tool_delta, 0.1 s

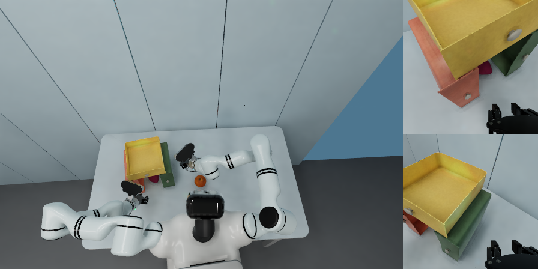R -96 1132 539, -39 78 48, 72 -7 69, 30. L -314 1246 383, 9 88 47, 95 7 -31, 29. Camera 1371, -1 85 52, 100 1 0

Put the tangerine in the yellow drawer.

R469518507507501488517 L510532512496504510518
